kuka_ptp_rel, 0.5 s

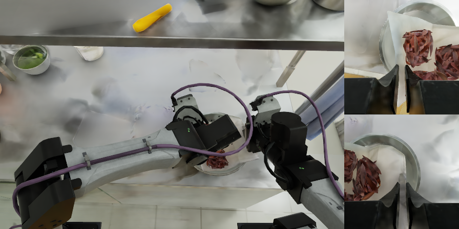R joints 13 56 24 -3 -1 0, 284 -233 207, 80 19 -57, 24 -97 0, 9. L joints -64 114 89 -43 -34 -76, 256 -79 206, 64 -3 -77, 23 -95 23, 9. Camera -4 -19 843, 48 1 -88, 0 -100 -1

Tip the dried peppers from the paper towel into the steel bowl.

R: PTP_REL {A1 1.00, A2 10.10, A3 13.37, A4 -21.78, A5 1.45, A6 1.14}
R: GRIP(0.0)
L: PTP_REL {A1 4.46, A2 2.48, A3 4.40, A4 -6.32, A5 18.62, A6 -0.05}
L: GRIP(0.0)
